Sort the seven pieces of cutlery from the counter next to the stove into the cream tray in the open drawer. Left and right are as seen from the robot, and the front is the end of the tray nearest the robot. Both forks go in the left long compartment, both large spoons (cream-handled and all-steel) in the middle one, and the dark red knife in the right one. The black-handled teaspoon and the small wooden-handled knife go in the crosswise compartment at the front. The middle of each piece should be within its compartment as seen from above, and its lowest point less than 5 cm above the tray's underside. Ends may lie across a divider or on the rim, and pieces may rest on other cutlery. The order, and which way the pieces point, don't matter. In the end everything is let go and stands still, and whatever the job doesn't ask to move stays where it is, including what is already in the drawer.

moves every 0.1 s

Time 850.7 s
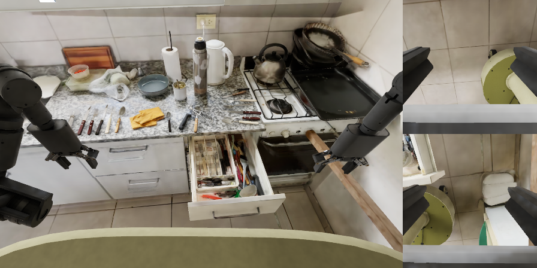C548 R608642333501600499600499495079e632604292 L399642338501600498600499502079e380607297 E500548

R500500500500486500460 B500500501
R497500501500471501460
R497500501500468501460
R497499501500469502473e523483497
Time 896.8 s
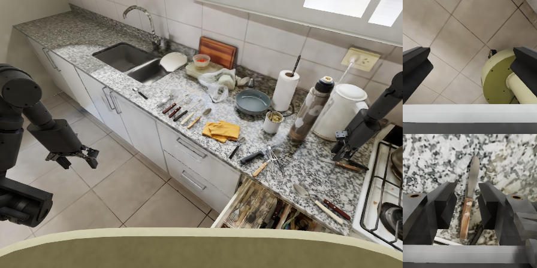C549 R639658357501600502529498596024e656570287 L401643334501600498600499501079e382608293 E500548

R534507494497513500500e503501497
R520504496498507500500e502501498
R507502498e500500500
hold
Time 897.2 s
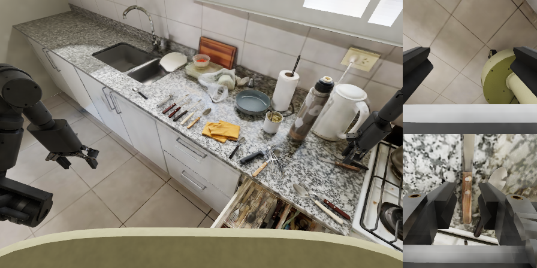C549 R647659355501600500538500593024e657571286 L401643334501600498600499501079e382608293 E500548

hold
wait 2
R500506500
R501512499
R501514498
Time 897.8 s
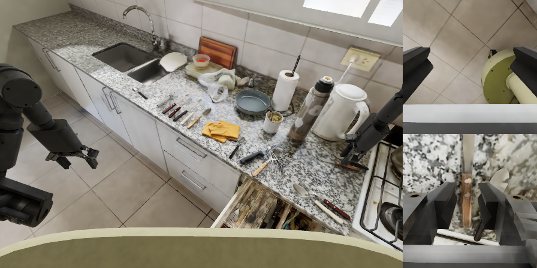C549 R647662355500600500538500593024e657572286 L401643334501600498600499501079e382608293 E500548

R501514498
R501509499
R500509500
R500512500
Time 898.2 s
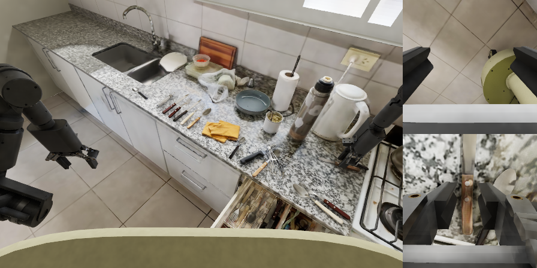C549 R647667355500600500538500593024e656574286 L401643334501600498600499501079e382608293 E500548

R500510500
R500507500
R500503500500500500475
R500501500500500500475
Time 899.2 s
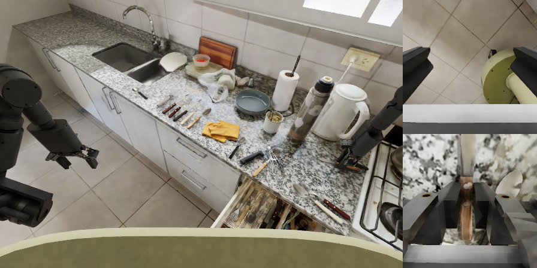C549 R647668355500600500537500593013e656574286 L401643334501600498600499501079e382608293 E500548

R501486500
R500486500
R500490500
R500490500
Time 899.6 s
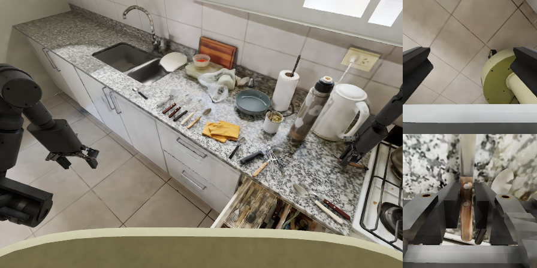C549 R647663355501600500537500593013e657572286 L401643334501600498600499501079e382608293 E500548

R500487500
R500486500
R500486500
R500490500
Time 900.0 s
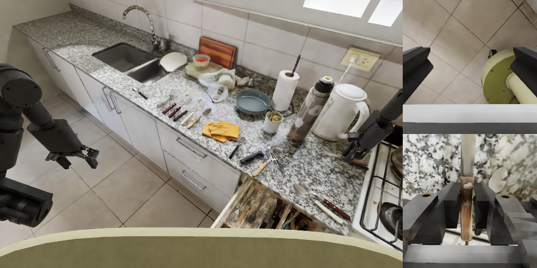C549 R647658354501600500537500593013e657570286 L401643334501600498600499501079e382608293 E500548

R500496501
hold
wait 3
R496499499e501500499
R485496498e500500500
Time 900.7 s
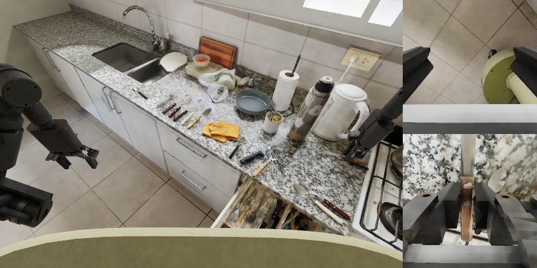C549 R647657354501600500537500593013e657570286 L401643334501600498600499501079e382608293 E500548

R471493497501500501490e500501500
R459490493e500501500
R451487487501499502490e498501501
R446486481e498502501
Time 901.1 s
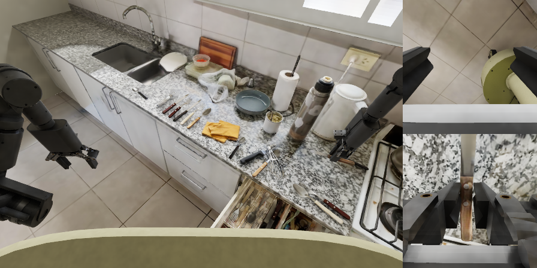C549 R627651350499600501538499592013e657570286 L401643334501600498600499501079e382608293 E500548

R445486473500500501490e497502503
R446486466e497502502
R452487462e497502502
R459489459e498501502
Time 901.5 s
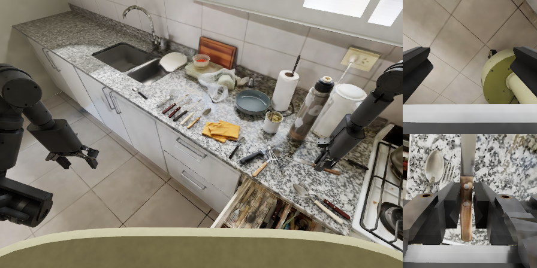C549 R605646336498600502539499592013e656571287 L401643334501600498600499501079e382608293 E500548

R467491458e498501502
R475492461501499498490e498502502
R483494467e497501502
R489496475e499501501
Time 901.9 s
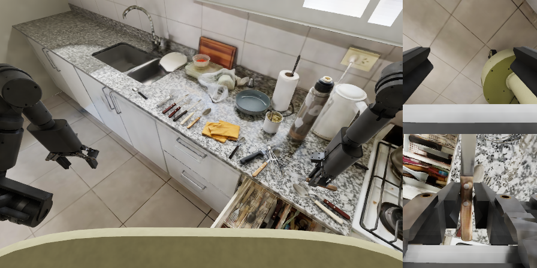C549 R594642320499600503538498592013e655571288 L401643334501600498600499501079e382608293 E500548

R494498485e499501501
R498500495e499500501
hold
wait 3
R496507499500501499490e495505503
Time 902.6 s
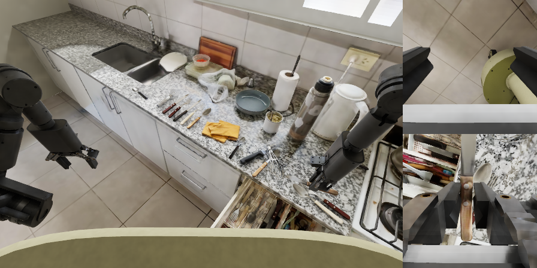C549 R593643318500600503538498592013e653573288 L401643334501600498600499501079e382608293 E500548

R483527497498504498490e483518510
R466551492497508498490e468534515
R450569482497510497490e454548513
R437578469498510497490e443558508
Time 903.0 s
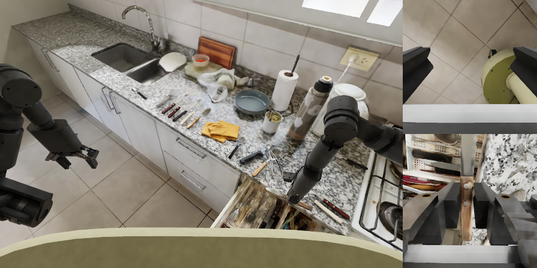C549 R576666313504600499551499586013e639588292 L401643334501600498600499501079e382608293 E500548

R429577459499509499490e438560498
R425568452500508501490e438556488
R428552451501507503490e442547482
R440535457502505504490e454534481
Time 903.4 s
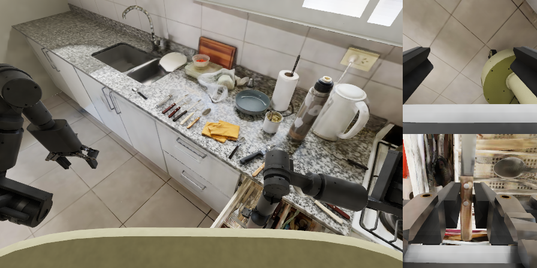C549 R546693294502600500562499578013e615609289 L401643334501600498600499501079e382608293 E500548

R463518474501503502490e472519488
R486506489e488507495
R497501498
hold
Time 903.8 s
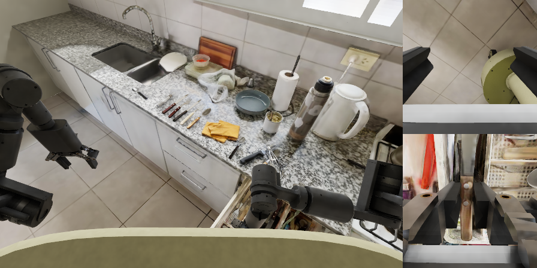C549 R540696289501600500563500578013e609613286 L401643334501600498600499501079e382608293 E500548

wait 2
R500506500
R501512500
R500507500
R499506500
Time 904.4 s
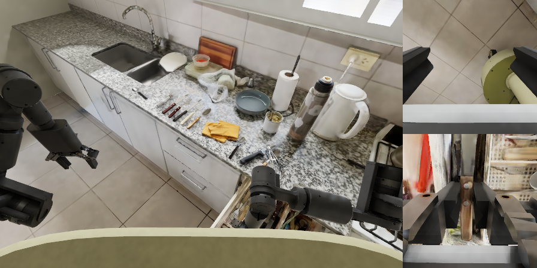C549 R539699290501600500564500577013e609614285 L401643334501600498600499501079e382608293 E500548

R500509500
R500508500
R500505500
R500502499500500500514
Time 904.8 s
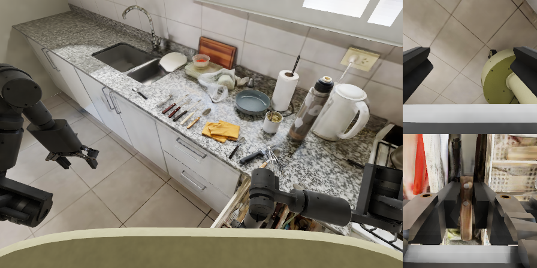C549 R540702290501600500564500577013e609615285 L401643334501600498600499501079e382608293 E500548

R500501499500500500508
R500500500500500500507
hold
hold
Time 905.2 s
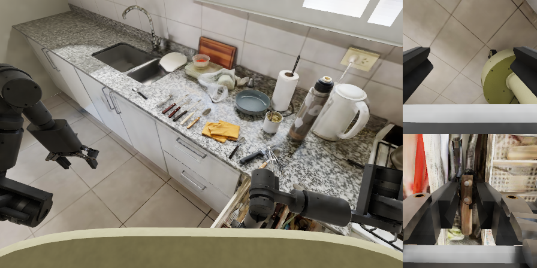C549 R540702290501600500564500577020e609615285 L401643334501600498600499501079e382608293 E500548

hold
R500494500
R499488500
R500487500
R500487500500500500506
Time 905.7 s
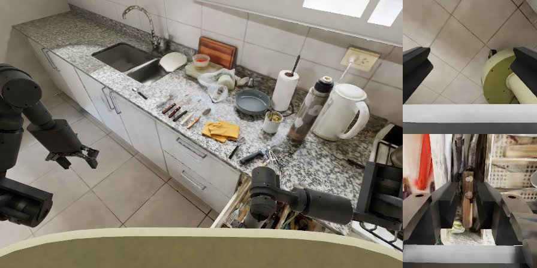C549 R540698289501600500563499577020e609614286 L401643334501600498600499501079e382608293 E500548

R500487501501500500506
R500486501501500500505
R500486500
R500493500
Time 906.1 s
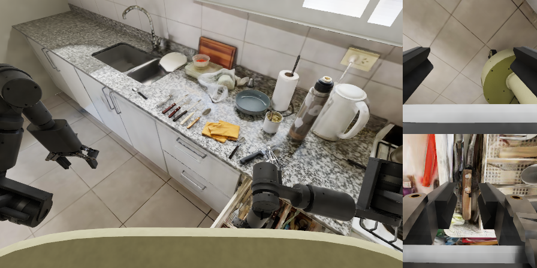C549 R540693290501600501564499577024e609612287 L401643334501600498600499501079e382608293 E500548

hold
hold
hold
R513489513499500499500e508493506
R544461541499499495500e526475518
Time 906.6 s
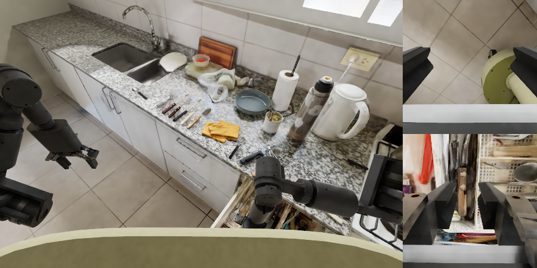C549 R545688294503600499563499578024e612608290 L401643334501600498600499501079e382608293 E500548

R575426566501498492500e543455527
R588401569502497493500e553442525
R580401553503497495500e549443516
R552432528503498498500e532461507
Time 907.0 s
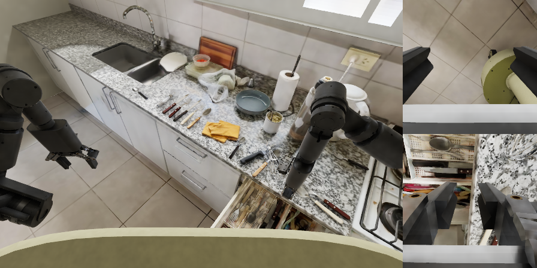C549 R578650318512599503559491580024e630589298 L401643334501600498600499501079e382608293 E500548

R521473510e514484501
R504495502
hold
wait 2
R501501501499499500500e500499500
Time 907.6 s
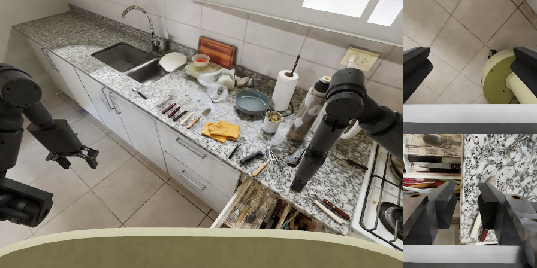C549 R581646319512599503558491581024e633585298 L401643334501600498600499501079e382608293 E500548

R504503503498499500500e503497500
R508506507496499500500e506494500
R512509512494498500500e508492499
R516511516493498501500e510489499
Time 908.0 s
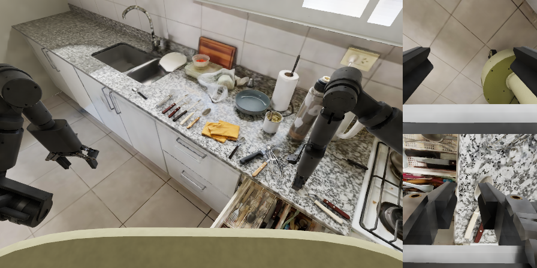C549 R585649323511599496555497583024e636582298 L401643334501600498600499501079e382608293 E500548

R522513520493498502500e513487497
R529514525493499503500e515486496
R535514529494501504500e516485496
R542513532497502505500e516484495
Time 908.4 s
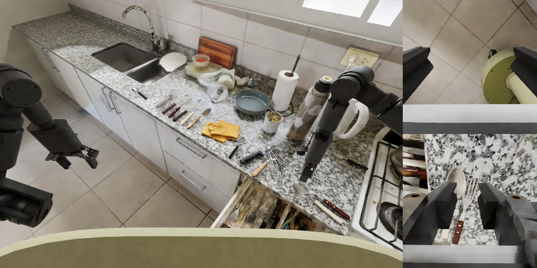C549 R598655334506599487553508584024e642576296 L401643334501600498600499501079e382608293 E500548

R549512534499502505500e517484493
R557511535500503504500e515483494
R562509534503504503500e515484493
R566506531505504502500e515485492
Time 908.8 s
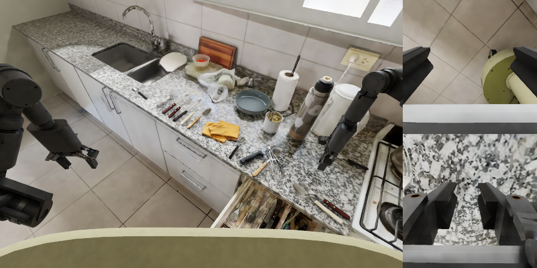C549 R624660349499599489555510583024e649569293 L401643334501600498600499501079e382608293 E500548

R569503526505504501500e514486492
R568500521506504500500e512488492
R563498516506504499500e511490492
R554497512505503498500e508492495
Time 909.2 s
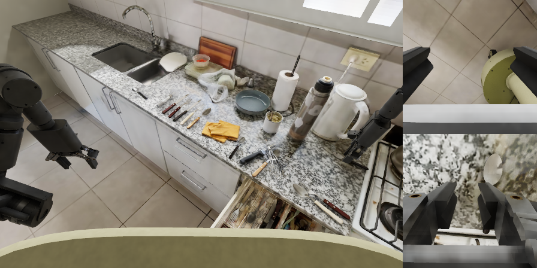C549 R652660356499600497559503581024e654564290 L401643334501600498600499501079e382608293 E500548

R540497507504503499500e505494496
R523498503e503496497
R508499501e500499500
R501500500
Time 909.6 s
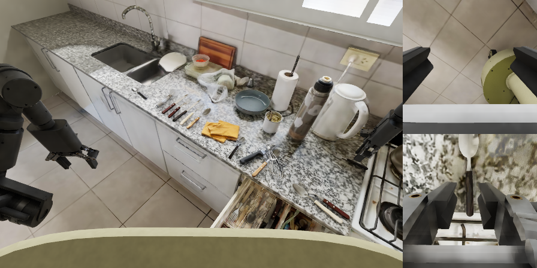C549 R661659357500600499561501580024e655563289 L401643334501600498600499501079e382608293 E500548

hold
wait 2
R500506501500499499506
R500512502500498499506
R499514502500498500505
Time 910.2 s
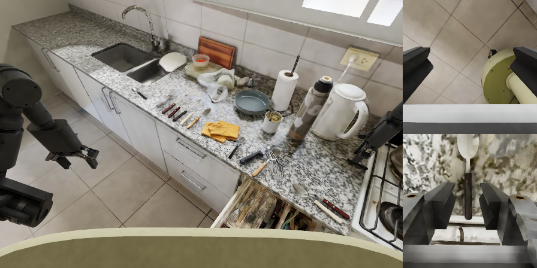C549 R661663358501600499559500581028e654564290 L401643334501600498600499501079e382608293 E500548

R499514502500498500500
R499511501
R500510501
R500512501
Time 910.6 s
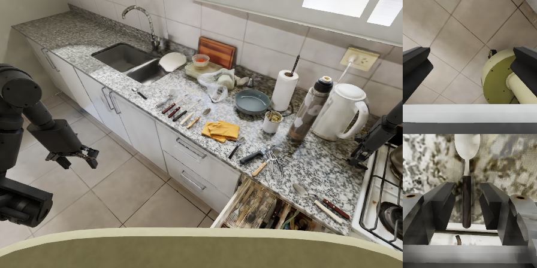C549 R661668358501600499558500582028e652567291 L401643334501600498600499501079e382608293 E500548

R499510500
R500507499
R500504500500500500472
R500501500500500500472
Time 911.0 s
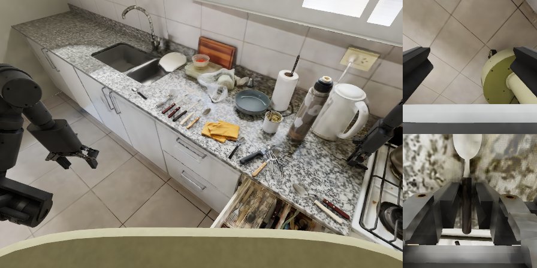C549 R661670358501600499558500582014e652568291 L401643334501600498600499501079e382608293 E500548

R500500500500500500483
R500500500500500500491
R500500500500500500491
R500500500500500500491
R500494500
R500488500
